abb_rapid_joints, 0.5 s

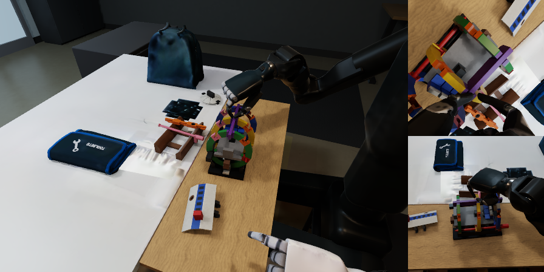R joints -48 -12 29 -18 -59 8 62, 443 36 165, 28 20 -94, 58 74 33, 6, tips 10 98 174, 10 126 184, -6 89 119, -24 94 123, -44 99 121. L joints 28 63 -15 -36 10 19 52, 298 365 148, 79 -37 -49, 61 39 69, 38, tips -14 98 176, -12 157 180, 3 103 116, 23 104 115, 41 111 118. Camera 312 608 570, 28 -72 -63, -93 -36 0
T_ROB_R: MoveAbsJ [-48.1,-11.9,29.4,-18.1,-58.7,7.5,62.0], vmax, fine, tool0;
T_ROB_R: g_MoveTo 6.1;
T_ROB_R: Set_thumb [9.6,97.7,174.1];
T_ROB_R: Set_index [9.8,125.8,184.3];
T_ROB_R: Set_middle [-5.8,89.1,118.7];
T_ROB_R: Set_ring [-24.1,94.1,123.4];
T_ROB_R: Set_little [-43.8,98.6,121.4];
T_ROB_L: MoveAbsJ [28.2,63.5,-15.5,-35.6,10.1,19.0,52.2], vmax, fine, tool0;
T_ROB_L: g_MoveTo 37.6;
T_ROB_L: Set_thumb [-13.7,97.6,176.2];
T_ROB_L: Set_index [-12.4,157.3,180.0];
T_ROB_L: Set_middle [3.4,103.4,116.2];
T_ROB_L: Set_ring [22.6,103.8,115.3];
T_ROB_L: Set_little [40.6,111.5,117.8];

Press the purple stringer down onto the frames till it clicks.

T_ROB_R: MoveAbsJ [-57.9,-17.8,36.8,-5.5,-55.2,-5.4,53.0], vmax, fine, tool0;
T_ROB_R: g_MoveTo 25.0;
T_ROB_R: Set_thumb [9.3,94.2,175.3];
T_ROB_R: Set_index [9.3,134.7,187.8];
T_ROB_R: Set_ring [-24.1,94.1,123.3];
T_ROB_L: g_MoveTo 41.4;
T_ROB_L: Set_thumb [-13.6,98.0,176.1];
T_ROB_L: Set_index [-12.4,156.6,180.0];
